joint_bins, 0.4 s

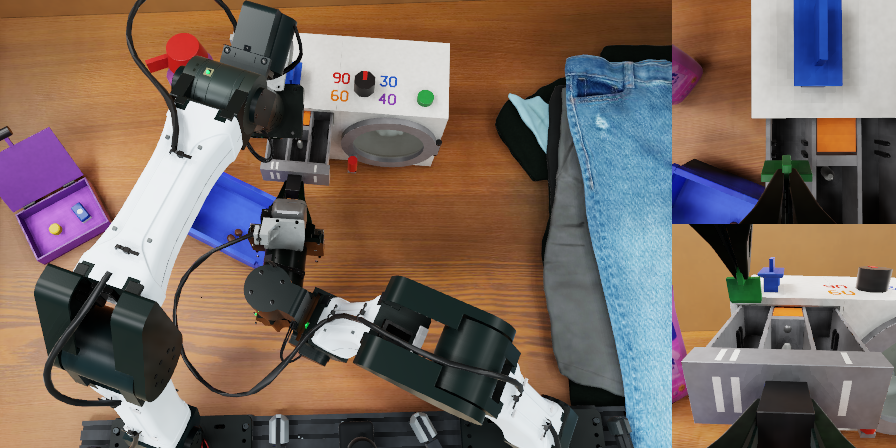R joints 64 125 57 66 70 3, 341 83 142, 99 -11 -1, -11 -99 0, 20. L joints -21 107 99 -57 -5 -14, 427 107 200, 43 -8 -90, -10 -99 3, 3. Camera 28 28 894, 33 -1 -95, -2 -100 0

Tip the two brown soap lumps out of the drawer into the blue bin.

128 127 130 126 129 130 0 128 128 127 128 128 128 0
